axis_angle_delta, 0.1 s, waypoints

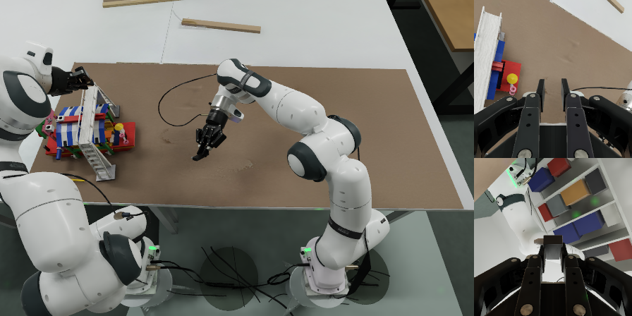R 304 105 210, -91 36 -22, -42 -80 44, 22. L 415 449 441, 59 -22 -77, 23 -88 43, 23. Camera -189 -7 1126, 46 -1 -89, 0 -100 2

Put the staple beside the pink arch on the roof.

right position: 0.6 -1.0 1.4; rotation: -0.49 0.33 -0.81 13.3; gripper: 0.0
left position: 2.0 -6.0 0.0; rotation: -0.73 0.65 0.21 8.9; gripper: 2.8
